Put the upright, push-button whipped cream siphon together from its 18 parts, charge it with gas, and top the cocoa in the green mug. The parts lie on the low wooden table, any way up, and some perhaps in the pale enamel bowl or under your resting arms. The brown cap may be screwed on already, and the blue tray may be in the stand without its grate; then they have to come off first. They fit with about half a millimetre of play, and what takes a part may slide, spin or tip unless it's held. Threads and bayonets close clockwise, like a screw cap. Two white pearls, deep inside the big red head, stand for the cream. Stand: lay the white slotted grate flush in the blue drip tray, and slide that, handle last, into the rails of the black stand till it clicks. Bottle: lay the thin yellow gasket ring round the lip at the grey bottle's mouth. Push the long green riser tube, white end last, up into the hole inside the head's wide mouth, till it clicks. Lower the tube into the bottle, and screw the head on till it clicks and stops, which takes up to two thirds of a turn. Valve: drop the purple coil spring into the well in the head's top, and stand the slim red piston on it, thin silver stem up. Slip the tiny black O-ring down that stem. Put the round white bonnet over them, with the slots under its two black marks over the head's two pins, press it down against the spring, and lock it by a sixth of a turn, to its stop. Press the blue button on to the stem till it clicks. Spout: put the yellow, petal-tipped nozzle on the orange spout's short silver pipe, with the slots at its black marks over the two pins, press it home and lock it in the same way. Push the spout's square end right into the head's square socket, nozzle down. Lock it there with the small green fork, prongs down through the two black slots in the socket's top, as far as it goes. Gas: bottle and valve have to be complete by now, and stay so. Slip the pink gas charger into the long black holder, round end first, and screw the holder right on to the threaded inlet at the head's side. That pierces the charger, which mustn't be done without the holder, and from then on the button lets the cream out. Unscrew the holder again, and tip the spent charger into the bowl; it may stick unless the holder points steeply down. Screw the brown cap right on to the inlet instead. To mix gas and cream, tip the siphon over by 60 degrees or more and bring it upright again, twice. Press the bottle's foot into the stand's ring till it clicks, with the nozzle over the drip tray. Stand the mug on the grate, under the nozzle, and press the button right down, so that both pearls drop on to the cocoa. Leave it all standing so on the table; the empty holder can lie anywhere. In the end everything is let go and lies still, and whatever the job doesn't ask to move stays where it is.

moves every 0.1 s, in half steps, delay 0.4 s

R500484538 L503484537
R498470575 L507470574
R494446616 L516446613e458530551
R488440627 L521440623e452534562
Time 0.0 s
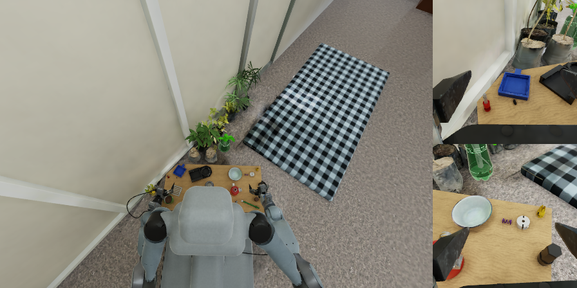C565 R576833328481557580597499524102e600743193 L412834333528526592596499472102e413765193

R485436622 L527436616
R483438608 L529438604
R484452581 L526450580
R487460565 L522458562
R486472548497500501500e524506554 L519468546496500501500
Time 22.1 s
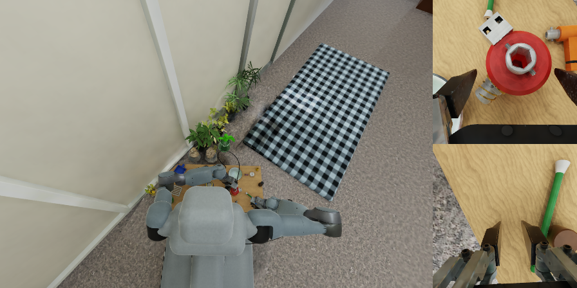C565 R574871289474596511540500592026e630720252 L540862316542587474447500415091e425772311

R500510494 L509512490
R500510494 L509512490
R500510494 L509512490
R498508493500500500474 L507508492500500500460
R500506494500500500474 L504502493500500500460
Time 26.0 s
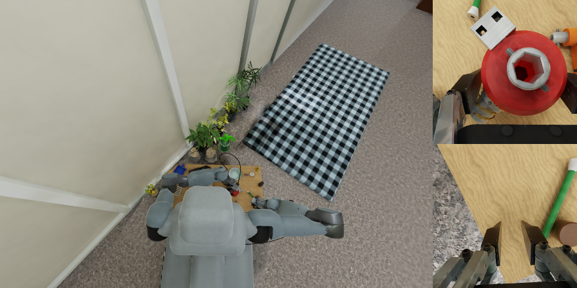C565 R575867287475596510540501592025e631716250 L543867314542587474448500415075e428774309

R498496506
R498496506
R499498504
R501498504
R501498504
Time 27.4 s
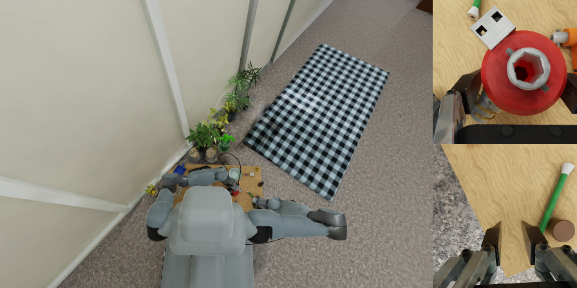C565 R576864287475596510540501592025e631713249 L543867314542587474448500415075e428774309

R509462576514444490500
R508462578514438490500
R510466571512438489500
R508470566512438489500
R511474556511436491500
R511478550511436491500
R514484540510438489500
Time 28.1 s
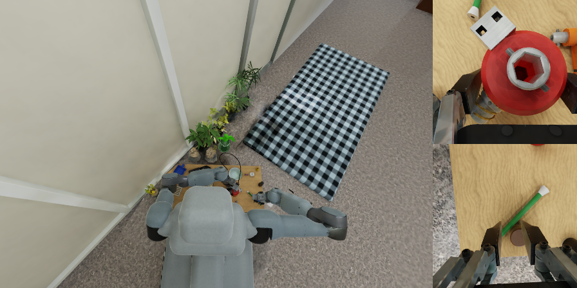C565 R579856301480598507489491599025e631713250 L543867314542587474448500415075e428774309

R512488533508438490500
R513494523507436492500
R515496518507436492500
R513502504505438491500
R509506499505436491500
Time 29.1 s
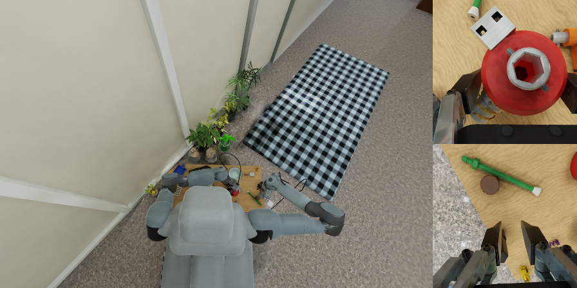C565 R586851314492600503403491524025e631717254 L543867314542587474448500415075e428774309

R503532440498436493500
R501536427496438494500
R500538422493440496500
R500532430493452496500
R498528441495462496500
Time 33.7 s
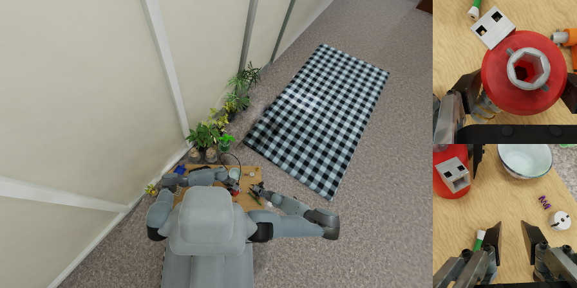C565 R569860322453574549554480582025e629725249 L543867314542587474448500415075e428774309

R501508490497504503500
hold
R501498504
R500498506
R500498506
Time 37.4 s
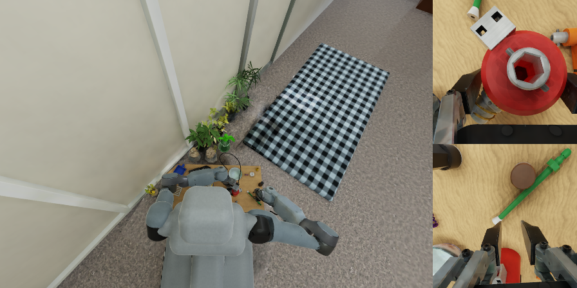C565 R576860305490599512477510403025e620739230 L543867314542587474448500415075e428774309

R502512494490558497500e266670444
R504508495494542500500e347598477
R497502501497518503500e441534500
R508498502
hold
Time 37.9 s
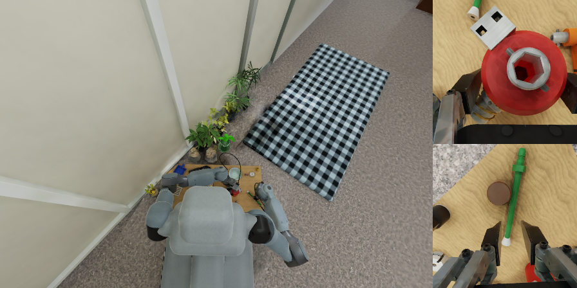C565 R579863303500600503433502425025e596767214 L543867314542587474448500415075e428774309

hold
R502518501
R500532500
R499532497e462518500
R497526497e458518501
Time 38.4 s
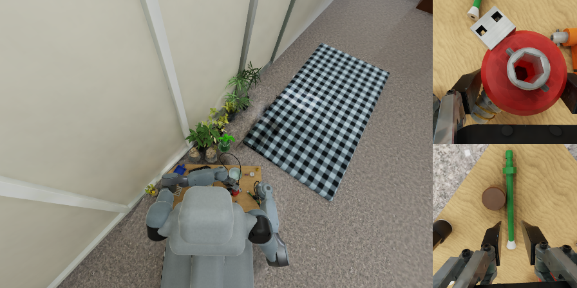C565 R578863304498600502428500431025e579778213 L543867314542587474448500415075e428774309

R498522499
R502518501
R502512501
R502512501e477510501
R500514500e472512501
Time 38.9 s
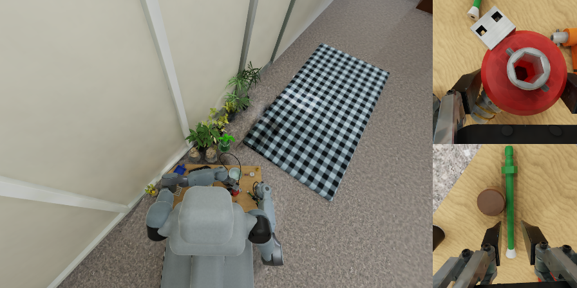C565 R578870304498600502428500431025e573781213 L543867314542587474448500415075e428774309

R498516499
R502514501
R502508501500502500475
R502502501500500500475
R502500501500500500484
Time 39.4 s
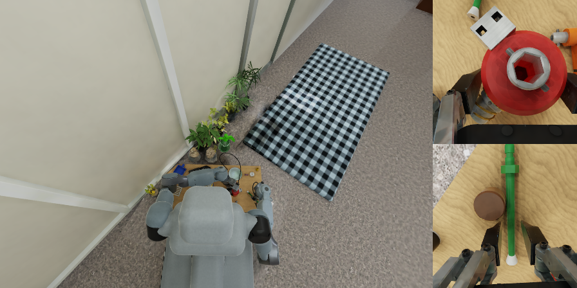C565 R578873304498600502428500431025e570782214 L543867314542587474448500415075e428774309

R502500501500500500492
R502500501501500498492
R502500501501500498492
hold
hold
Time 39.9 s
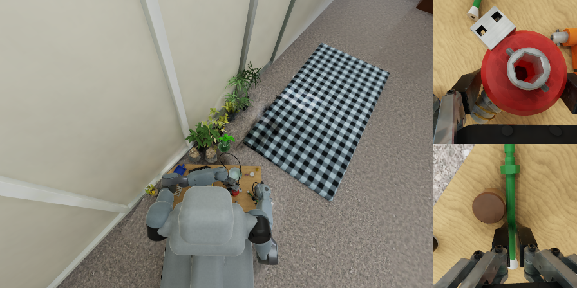C565 R578874304498600502428500431009e569783214 L543867314542587474448500415075e428774309

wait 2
L500502500500500500516
L500500500500500500516
L500500500500500500515
L497502501500500500506
L496504501
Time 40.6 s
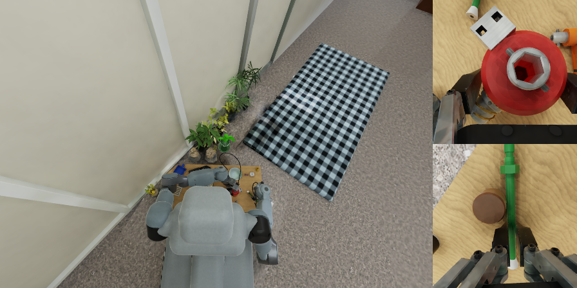C565 R578874304499600502428501431009e569783214 L543867314542587474447500415075e428774309

L495504503
L495504503
L495504503
L495504503
L495504503
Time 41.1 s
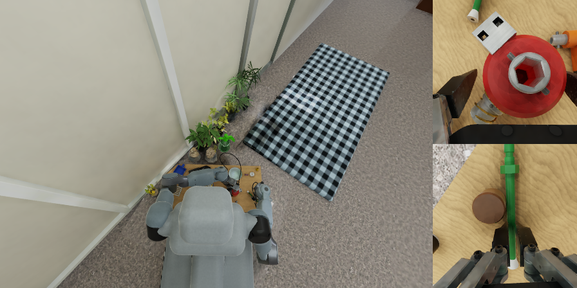C565 R578874304499600502428501431009e569783214 L544866314543587473447500415090e428774309

L495504503
L495504503
L496504501
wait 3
R506470500 L487478506
R513438500 L477454513
R539434504 L474438521
R556446504 L479434518
R555466499 L484448511
R548480501e515494501 L489460509
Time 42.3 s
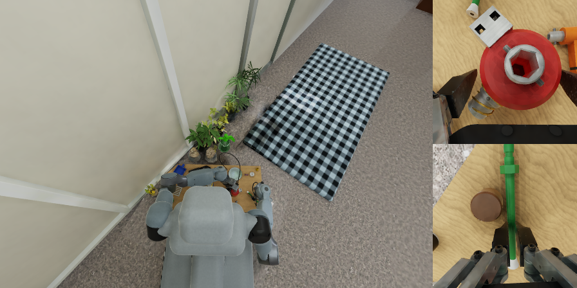C565 R579869303498600501428500431009e571782213 L540863315542587473448499415090e426773310

R545494498e512496502 L494474500500496500500
R549500499 L495480496500494500500
R551508500 L500488494
R544514500 L502496494
R538516500
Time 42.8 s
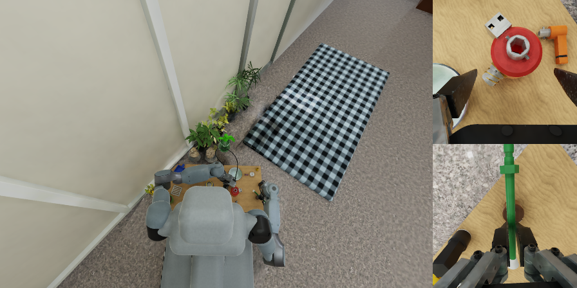C565 R590861303499600502428500430009e577779213 L536853318542587474449500414090e419769312

R527510500e525488502
R521510501e527486500
R518512497
R512514496
R513512500
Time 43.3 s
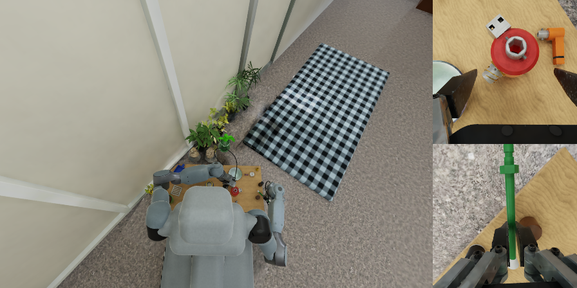C565 R599864304499600502428501431009e579778214 L535851318543587475450500413090e417769312

R514510502
R514508502e520490502
R512506502e523488501
R509504497
R501504496
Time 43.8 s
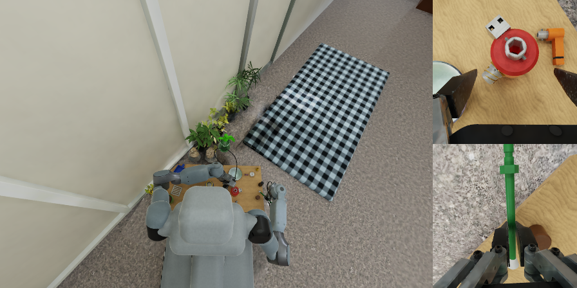C565 R602867303499600502428501431009e583777214 L535851317543587475450500414090e417769312

hold
hold
hold
hold
L511522493
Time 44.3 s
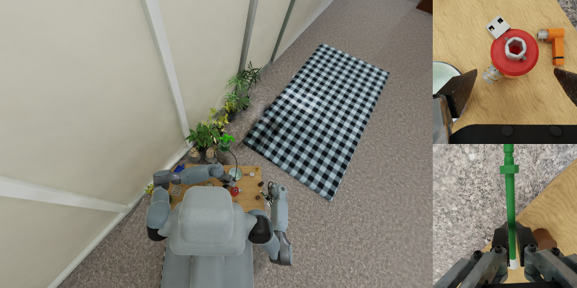C565 R603868303499600502428501431009e585776215 L535851317543587475450500414090e418770312

L521542486
L513540485
L508538490
L509536497
L512536489
L504526493
L503522497
L503520499
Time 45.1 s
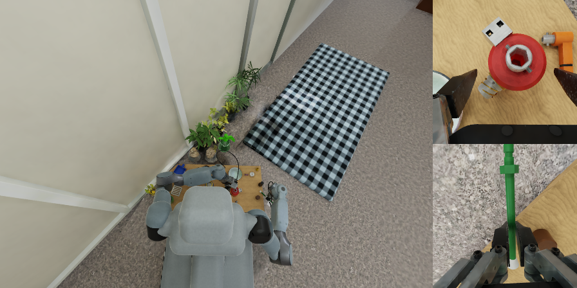C565 R603868303499600502428501431009e585776215 L541859315544586475450500413090e422772310

L503520497
L501520496
L503518497
L503518497
L501516498
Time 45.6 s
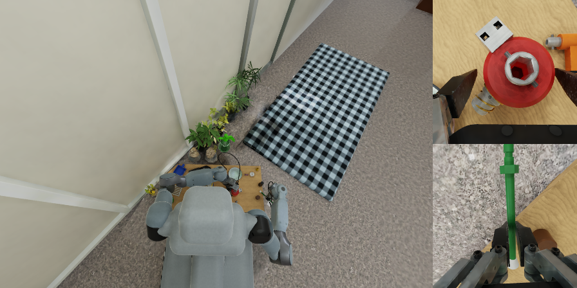C565 R603868303499600502428501431009e585776215 L543863313543586475450500413090e426774309

L498512499501500503460
L496506501501500503460
L498504499502502501460
L496504501502502501460
L496504501502500501460
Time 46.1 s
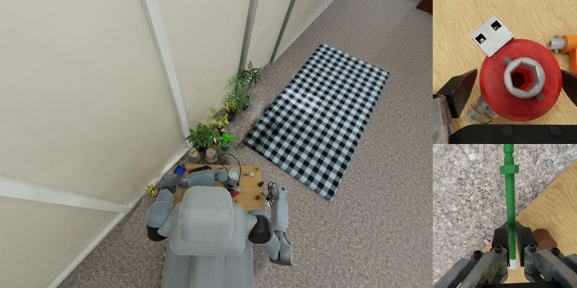C565 R603868303499600502428501431009e585776215 L544866313543587475450500413082e428775308

L496504501502500501460
L496504501
L495504503
L495504503
L496504501
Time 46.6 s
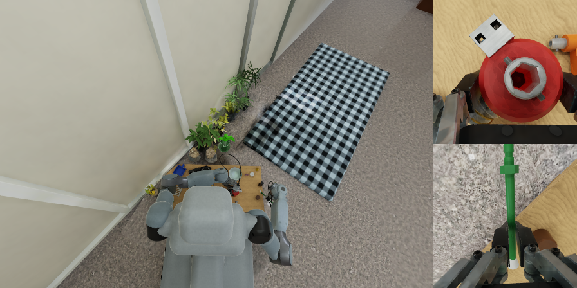C565 R603868303499600502428501431009e584776214 L544866312543587475450500413070e427775308

L496504501
L495504503
L495504503
L495504503
L496504501
L495504503
L496504501
L496504501
L495504503
R468476515510496509491 L490470497
R437454532517492518491 L486436491
R412436545524488523491 L470404469
R401432552528488524491e491492476 L457388450
R391434555528488524491e490492478 L442386441
R392438553529486522491 L444380446
R383444556530486523491 L447386464
R383450556530488523491 L450394473e472568388
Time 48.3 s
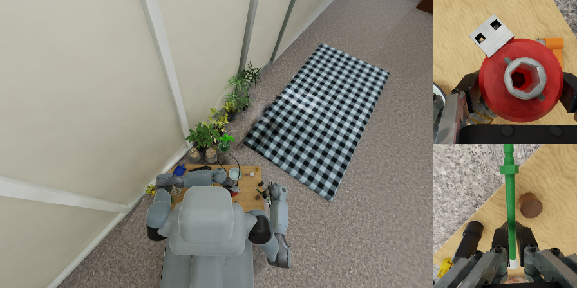C565 R586857312482597517433501426009e581776211 L536853307541588476451499413070e418772308

R380456558530488523491 L460416487e497590368
R375460560532488523491 L468426481493494496490e502574385
R375468560535488522491 L477438493494492494490
R373472559535488522491 L479450501499492496490
R384484552532490523491 L478456503500492494490
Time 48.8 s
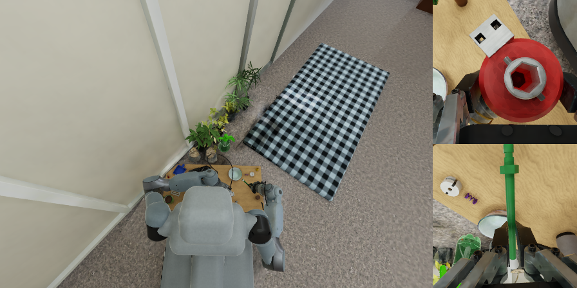C565 R558843327461584538441509420009e572779209 L522829299540588476448501415070e404772300

R393492549530492523491 L482458498498490493490
R424492532518494514491 L477460505498488493490
R444480517510496508491 L477456505496486492490
R473482510 L473456510496486492490
R487492502e516496497 L475456511496484492490
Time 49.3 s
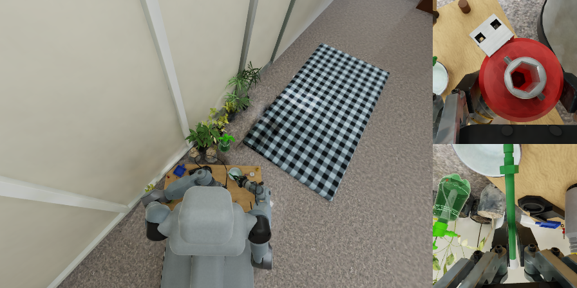C565 R529836342443560556446524420009e560783210 L516817298546586477454500411070e402781282

Re522494497 L477460513496484492490
R497502497 L479462512496486494490
R496500499 L480466517496486494490
L482468517495486496490
L480468521493486496490
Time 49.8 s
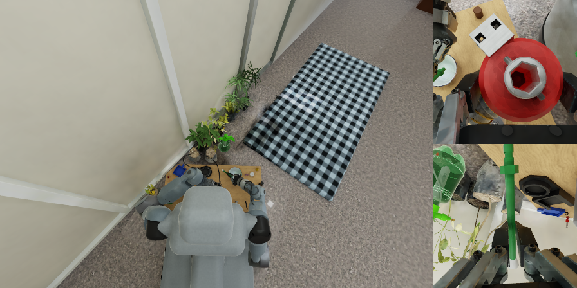C565 R522834344440555558446526420009e557784211 L510808300556580480465501406070e397782272

L482468523494484494490
L482472530494482494490
L485472527494484494490
L488474532492484493490
L489476534492484493490
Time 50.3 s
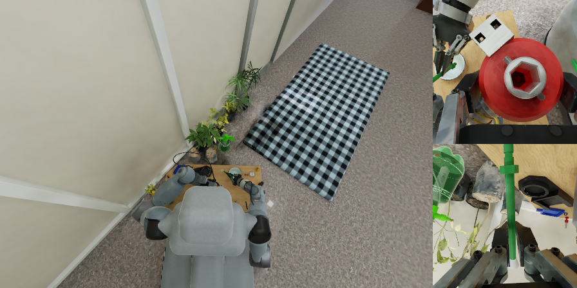C565 R522834344440555558446526420009e558784211 L505800306564575484476499403070e394782265

L491484539492484493490
Re509496497 L494486538490484492490
Re509496497 L496490539490486491490
L496494539490486491490
L500498538492486491490
